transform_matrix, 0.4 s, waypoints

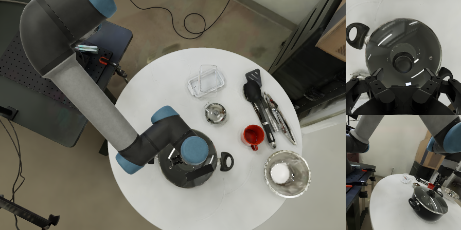R 649 -156 200, -1 1 -100, -69 -72 0, 85. Camera 624 -240 1179, -10 21 -97, 91 41 0
matrix: 0.724 -0.689 -0.010 0.649 -0.689 -0.724 0.011 -0.156 -0.015 -0.001 -1.000 0.200; gripper: 0.085

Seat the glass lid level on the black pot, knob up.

matrix: 0.724 -0.689 -0.003 0.650 -0.689 -0.724 0.008 -0.156 -0.008 -0.004 -1.000 0.234
